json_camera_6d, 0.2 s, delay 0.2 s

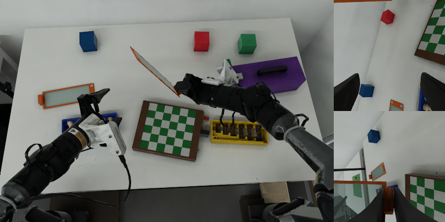R 38 -63 745, -70 -21 69, 56 44 70, 11. L -148 -11 731, 43 -55 72, 26 84 48, 82. Camera 853, 0 -37 -93
{"right": {"position": [0.038, -0.063, 0.745], "rotation": [0.445, -0.875, 0.190, 0.562, 0.438, 0.701], "gripper": 0.011}, "left": {"position": [-0.148, -0.011, 0.731], "rotation": [0.864, 0.023, -0.502, 0.257, 0.838, 0.481], "gripper": 0.082}}

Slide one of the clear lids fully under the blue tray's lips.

{"right": {"position": [0.028, -0.038, 0.691], "rotation": [0.350, -0.758, 0.550, 0.291, 0.646, 0.705], "gripper": 0.000}, "left": {"position": [-0.120, -0.027, 0.690], "rotation": [0.595, -0.160, -0.788, 0.573, 0.772, 0.276], "gripper": 0.083}}
